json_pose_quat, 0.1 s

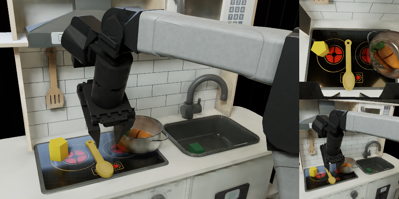R 355 198 84, 51 -3 -86, -1 -100 3, 37. Camera -120 346 378, 83 -41 -38, -43 -90 5
{"arm": {"position": [0.355, 0.198, 0.084], "rotation": [0.013, 0.964, 0.000, 0.267], "gripper": 0.037}}

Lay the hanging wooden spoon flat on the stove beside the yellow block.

{"arm": {"position": [0.354, 0.200, 0.092], "rotation": [0.005, 0.962, 0.000, 0.273]}}
